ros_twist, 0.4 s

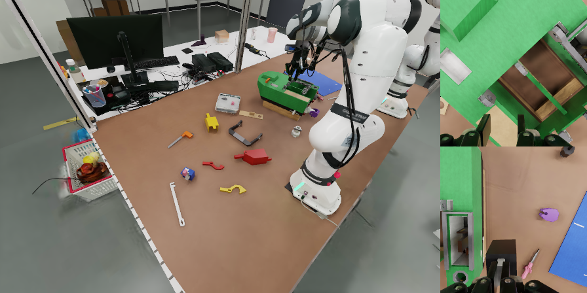R 449 -123 285, 2 2 -100, 26 -97 -2, 8. L 439 116 218, -5 1 -100, -50 -86 2, 32. Camera -50 1170 752, 47 -48 -74, -66 -75 7

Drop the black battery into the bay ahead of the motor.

right_twist: {linear: {x: 0.003, y: 0.138, z: 0.001}, angular: {x: -0.01, y: -0.01, z: 0.00}}
right_gripper: {position: 0.000}
left_twist: {linear: {x: 0.026, y: 0.095, z: -0.018}, angular: {x: 0.00, y: 0.01, z: 0.45}}
left_gripper: {position: 0.032}
